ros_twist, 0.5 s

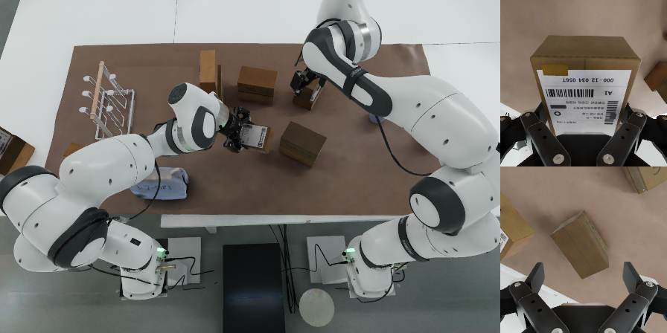R 453 -173 293, -9 9 -99, 47 -88 -12, 88. L 366 20 149, 5 -56 -83, 93 -27 24, 85. Camera -140 10 1135, 37 1 -93, -1 -100 -1

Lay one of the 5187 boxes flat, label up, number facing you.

right_twist: {linear: {x: 0.000, y: -0.011, z: 0.003}, angular: {x: -0.10, y: -0.05, z: 0.00}}
right_gripper: {position: 0.088}
left_twist: {linear: {x: -0.016, y: -0.018, z: -0.044}, angular: {x: 0.34, y: 0.23, z: 0.32}}
left_gripper: {position: 0.045}
